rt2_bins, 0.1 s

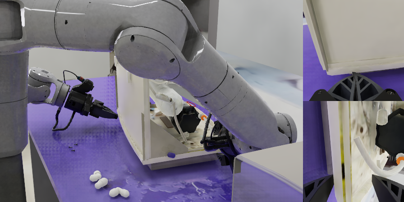R 502 -200 59, 18 86 -47, 5 47 88, 48. L 343 166 37, 85 -34 -40, -37 -93 0, 0. Camera -54 -954 468, 41 86 -31, 90 -43 1

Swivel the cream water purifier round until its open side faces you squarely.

0 128 128 129 128 127 127 130 128 127 128 128 128 128 255
